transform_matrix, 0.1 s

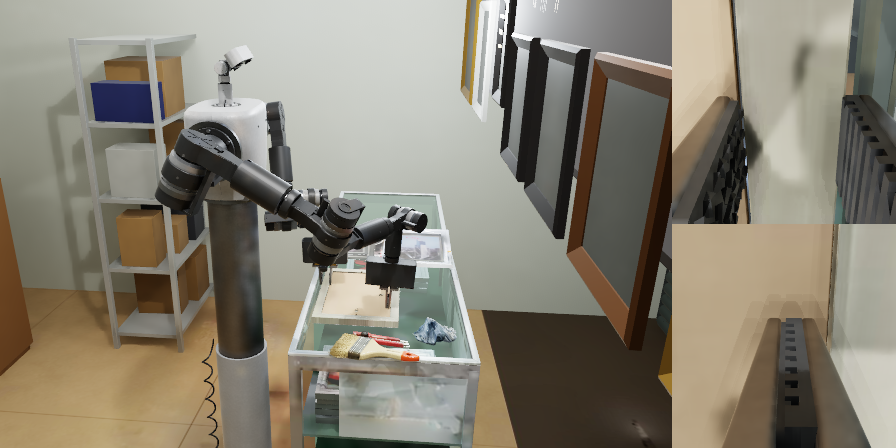R 508 -167 37, -5 0 -100, 100 -3 -5, 0. L 302 -18 33, 1 -2 -100, -100 1 -1, 24. Camera 511 -1779 877, -9 93 -34, 100 10 0
right matrix: 0.026 0.998 -0.053 0.508 1.000 -0.027 -0.003 -0.167 -0.005 -0.052 -0.999 0.037; gripper: 0.000
left matrix: -0.015 -1.000 0.013 0.302 -1.000 0.014 -0.019 -0.018 0.019 -0.013 -1.000 0.033; gripper: 0.024

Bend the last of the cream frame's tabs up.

right matrix: 0.044 0.998 -0.035 0.515 0.999 -0.045 -0.015 -0.171 -0.017 -0.034 -0.999 0.042
left matrix: -0.037 -0.999 0.000 0.296 -0.999 0.037 -0.008 -0.016 0.008 0.000 -1.000 0.033; gripper: 0.000
